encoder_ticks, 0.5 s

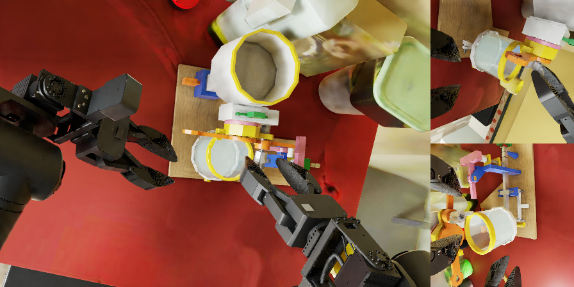R joints 106 -139 -100 -122 49 -19 72, 451 1 199, 51 28 -81, -24 95 17, 60. L joints -16 31 -10 -91 11 34 -90, 399 118 108, -13 -93 -35, -92 -2 40, 35. Camera 366 336 868, 12 -35 -93, 28 -89 37
3253,469,906,665,2606,1836,2867,60,1863,2398,1929,1009,2168,2429,1019,35

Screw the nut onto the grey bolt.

3183,309,978,734,2594,1825,3098,30,1863,2398,1929,1009,2168,2429,1019,35
